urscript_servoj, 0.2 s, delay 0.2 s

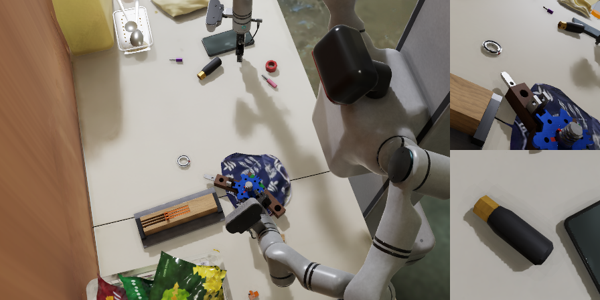R joints -122 -52 -46 -88 -139 12 -71, 173 -463 30, 0 0 -100, -31 -95 0, 29. L joints -27 -85 141 77 60 43 -117, 256 49 62, 0 -77 -64, -87 -32 39, 37. Camera 436 542 1385, -9 -44 -89, -98 21 0
servoj([-2.1229, -0.9148, -0.7950, -1.5430, -2.4341, 0.2140, -1.2441]) # right
rq_move(139) # right
servoj([-0.4642, -1.4887, 2.4555, 1.3399, 1.0502, 0.7544, -2.0416]) # left
rq_move(107) # left

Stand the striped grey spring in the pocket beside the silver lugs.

servoj([-2.1454, -0.9382, -0.7789, -1.5211, -2.4289, 0.2070, -1.2478]) # right
rq_move(101) # left
